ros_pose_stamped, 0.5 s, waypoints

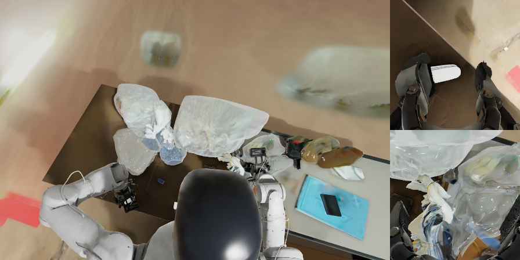R 462 -250 227, 82 11 -57, 13 -99 1, 120. L 246 397 16, -36 -4 -93, -52 84 17, 56. Camera 33 29 1273, 48 2 -88, 6 -100 2
right_pose: {position: {x: 0.4624, y: -0.2497, z: 0.2270}, orientation: {x: -0.883, y: -0.061, z: -0.465, w: 0.029}}
right_gripper: {position: 0.1202}
left_pose: {position: {x: 0.2459, y: 0.3967, z: 0.0159}, orientation: {x: 0.285, y: -0.940, z: -0.033, w: 0.183}}
left_gripper: {position: 0.0559}

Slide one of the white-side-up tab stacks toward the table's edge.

left_pose: {position: {x: 0.2347, y: 0.4100, z: 0.0155}, orientation: {x: 0.358, y: -0.915, z: -0.021, w: 0.184}}
left_gripper: {position: 0.0556}
